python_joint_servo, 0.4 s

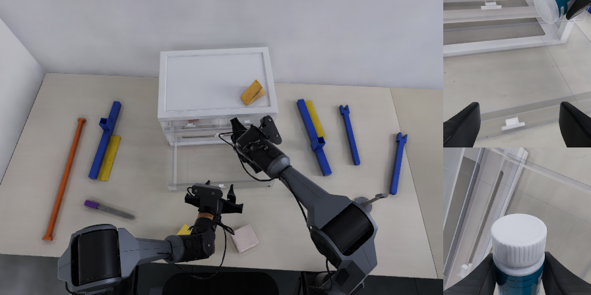R joints 33 108 -86 -16 54 109, 372 -56 156, 38 2 -92, -81 -47 -35, 36. L joints -77 103 -40 -84 -49 31, 253 12 113, 83 -18 -53, -16 -98 10, 64. Camera 10 -6 937, 41 2 -91, 5 -100 0
right.servo_j([0.569, 1.881, -1.499, -0.285, 0.950, 1.901])
right.gripper.move(0.036)
left.servo_j([-1.351, 1.806, -0.701, -1.469, -0.850, 0.549])
left.gripper.move(0.064)

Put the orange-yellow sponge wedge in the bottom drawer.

right.servo_j([0.492, 1.920, -1.470, -0.089, 0.914, 1.855])
right.gripper.move(0.000)
left.servo_j([-1.024, 1.558, -0.647, -1.094, -0.461, 0.612])
left.gripper.move(0.065)
